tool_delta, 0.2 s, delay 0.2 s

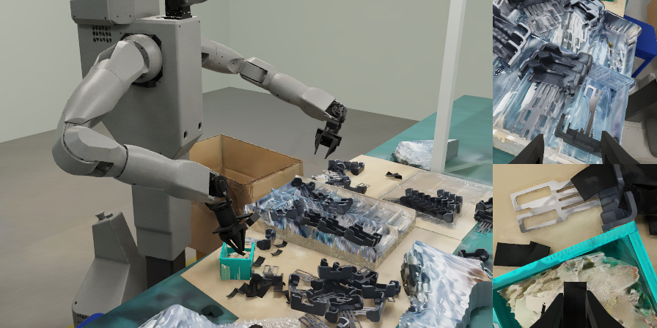R -19 833 1518, 38 91 -14, -47 6 -88, 16. L 292 706 2053, -41 56 -72, -91 -29 29, 41. Camera 909, 0 34 94, 100 0 0

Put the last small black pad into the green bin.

R497500507500500500516 L500500500500500500501
